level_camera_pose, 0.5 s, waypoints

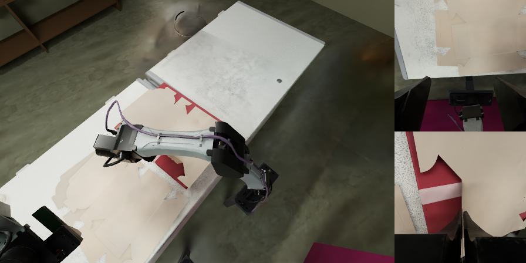R -145 661 243, 0 86 50, 56 -42 71, 2. L -304 474 -58, -34 88 32, 70 1 71, 87. Camera 777, 0 91 42, 100 0 0
R464665311500586550556458571002 L424619236466588532570501571087

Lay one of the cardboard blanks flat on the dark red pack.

R465665311502586550556457571000 L424618236466588532570501571087
